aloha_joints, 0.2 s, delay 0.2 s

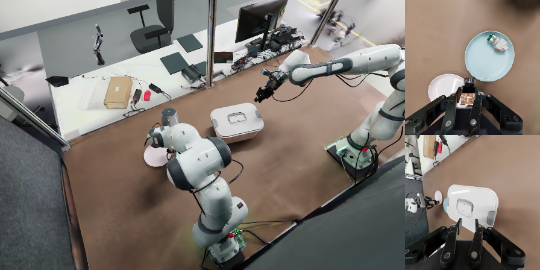R joints 31 7 7 -117 37 143 16, 488 -64 283, 5 55 -84, -7 -83 -55, 36. L joints 7 15 -7 -127 12 140 62, 533 536 103, -4 11 -99, -95 -30 0, 36. Camera -68 648 1243, 45 -25 -86, -49 -87 0
[0.118, 0.261, -0.125, -2.221, 0.211, 2.439, 1.079, 0.42, 0.537, 0.127, 0.126, -2.039, 0.648, 2.499, 0.286, 0.42]

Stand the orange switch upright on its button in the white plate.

[-0.100, 0.587, 0.022, -1.771, 0.553, 1.933, 0.712, 0.00, 0.537, 0.128, 0.126, -2.039, 0.648, 2.499, 0.286, 0.43]
